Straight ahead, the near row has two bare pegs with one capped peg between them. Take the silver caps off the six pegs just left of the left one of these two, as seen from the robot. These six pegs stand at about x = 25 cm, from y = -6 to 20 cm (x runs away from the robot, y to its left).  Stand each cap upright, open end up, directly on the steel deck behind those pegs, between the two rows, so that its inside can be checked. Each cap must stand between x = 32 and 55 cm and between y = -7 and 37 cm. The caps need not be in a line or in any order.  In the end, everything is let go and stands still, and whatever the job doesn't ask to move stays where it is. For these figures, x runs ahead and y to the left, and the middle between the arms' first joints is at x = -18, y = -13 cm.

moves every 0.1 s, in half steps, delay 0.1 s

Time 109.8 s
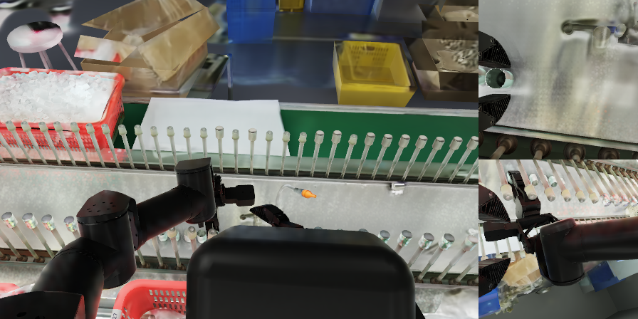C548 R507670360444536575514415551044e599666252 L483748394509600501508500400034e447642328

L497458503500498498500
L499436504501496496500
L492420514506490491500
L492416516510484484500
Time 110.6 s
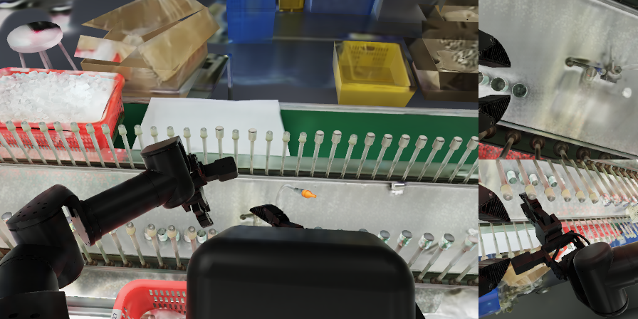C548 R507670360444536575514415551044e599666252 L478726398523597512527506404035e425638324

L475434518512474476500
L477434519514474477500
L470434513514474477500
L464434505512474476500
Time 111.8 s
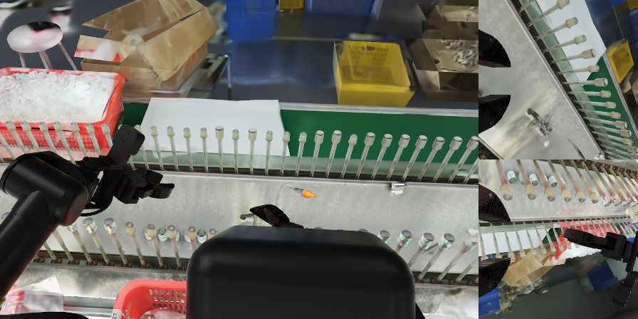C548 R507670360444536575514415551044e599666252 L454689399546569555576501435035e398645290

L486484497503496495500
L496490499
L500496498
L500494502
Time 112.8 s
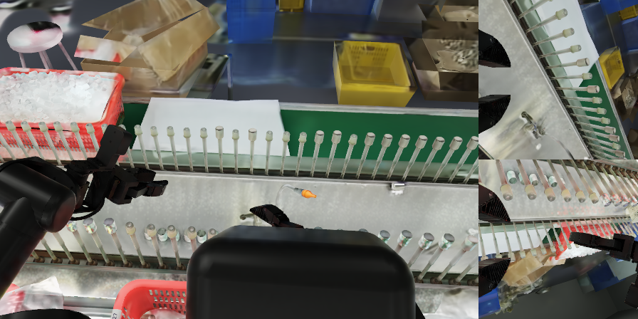C548 R507670360444536575514415551044e599666252 L452686398547566559578500438035e396646286

hold
hold
hold
hold
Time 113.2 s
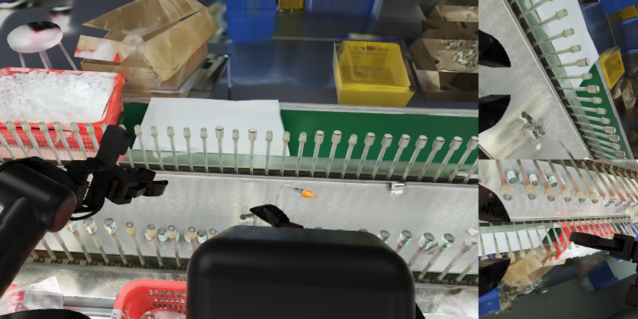C548 R507670360444536575514415551044e599666252 L452686398546566559578500438035e396646286

hold
hold
hold
hold
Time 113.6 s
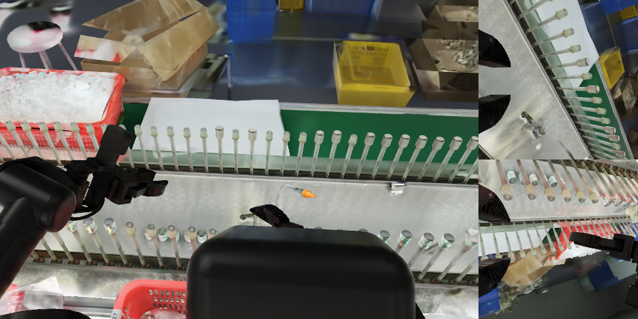C548 R507670360444536575514415551044e599666252 L452686398546566559578500438035e396646286

hold
hold
hold
hold
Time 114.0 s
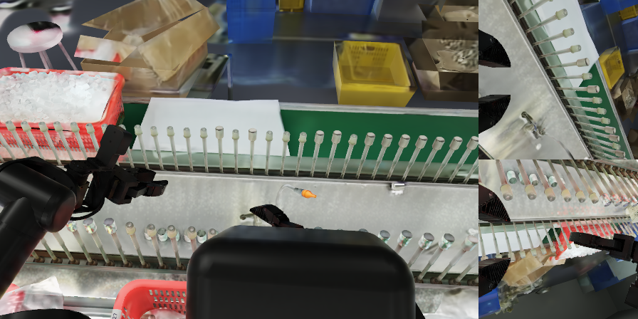C548 R507670360444536575514415551044e599666252 L452686398546566559578500438035e396646286

done
